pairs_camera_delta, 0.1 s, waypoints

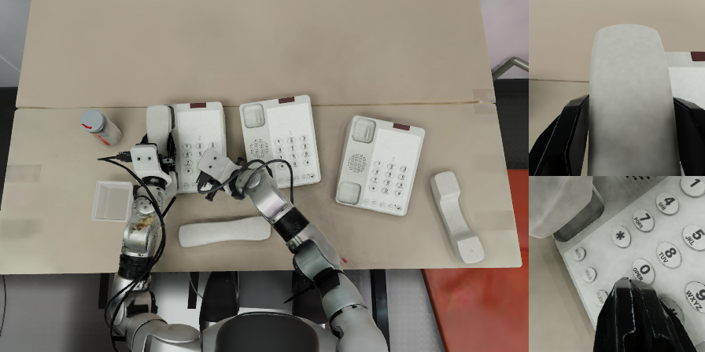R -135 -1 850, -73 -12 67, 43 -85 31, 0. L -232 -84 812, -4 -87 49, 100 -4 1, 46. Camera 863, 0 -22 -97

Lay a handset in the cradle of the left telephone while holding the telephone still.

R: position x=+2 y=+3 z=+5 rotation rx=-1.6 ry=+1.5 rz=-0.1 | L: position x=+0 y=+0 z=-1 rotation rx=+0.3 ry=-0.1 rz=-0.2 grip=-46
